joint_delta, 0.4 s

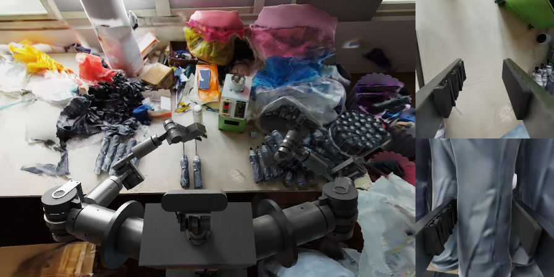R joints 140 -41 -135 -109 53 110 41, 415 -396 65, 23 -2 -97, 27 -96 8, 49. L joints 36 87 -36 -65 -45 70 -70, 568 9 118, 19 -55 -81, 7 -82 57, 36. Camera -181 -44 1422, 50 2 -87, -1 -100 -2

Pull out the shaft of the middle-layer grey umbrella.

R512500513485515528506456 L500500500500500500500499
